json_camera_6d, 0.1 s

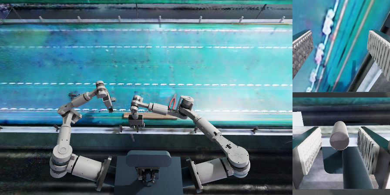R -66 223 1240, 2 48 88, 100 1 -3, 43. L -269 74 1248, 1 47 88, 32 83 -45, 62. Camera 1233, -1 -48 -88
{"right": {"position": [-0.066, 0.223, 1.240], "rotation": [0.025, -0.877, 0.480, 1.000, 0.015, -0.026], "gripper": 0.043}, "left": {"position": [-0.269, 0.074, 1.248], "rotation": [0.946, -0.290, 0.143, 0.323, 0.833, -0.450], "gripper": 0.062}}

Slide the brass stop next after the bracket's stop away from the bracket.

{"right": {"position": [-0.067, 0.224, 1.240], "rotation": [0.024, -0.875, 0.483, 1.000, 0.017, -0.019], "gripper": 0.037}, "left": {"position": [-0.269, 0.074, 1.248], "rotation": [0.946, -0.290, 0.143, 0.323, 0.833, -0.450], "gripper": 0.063}}
